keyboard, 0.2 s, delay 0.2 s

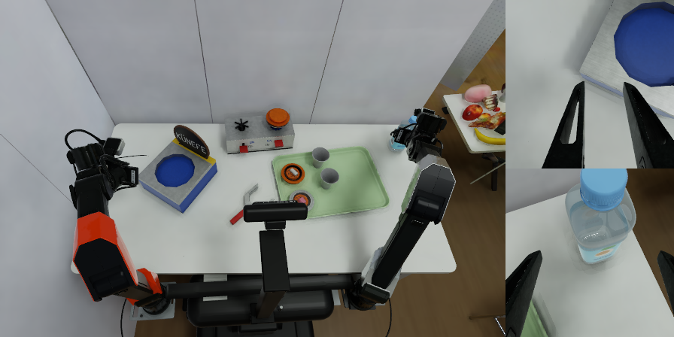R 561 819 658, 30 58 76, 93 0 -37, 89. L -352 759 468, 7 71 70, 99 0 -11, 29. Camera 955, 1 85 53, 100 -1 0

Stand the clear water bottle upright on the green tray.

R> d4 f10 w9 L> x1
